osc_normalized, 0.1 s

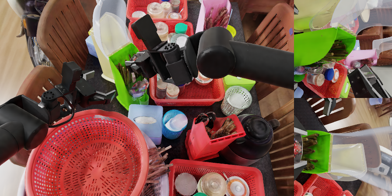R 579 -62 310, 69 34 -64, 46 -89 1, 43. L 583 42 227, 43 -81 -40, -89 -46 -1, 102. Camera 142 35 880, 46 -14 -88, -30 -95 0

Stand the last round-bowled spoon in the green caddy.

[-0.002, 0.004, -0.070, 0.000, 0.000, 0.000, 0.40, 0.000, 0.000, 0.000, 0.000, 0.000, 0.000, -0.94]
